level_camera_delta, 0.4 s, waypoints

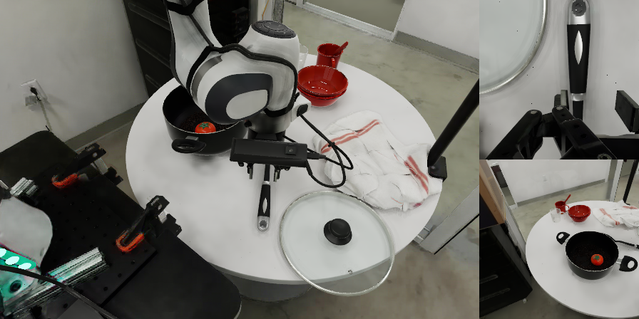R 46 548 428, 0 100 1, -99 0 14, 52. Camera 628, -1 76 65, 100 2 0

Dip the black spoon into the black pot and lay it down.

R509562495499498500499
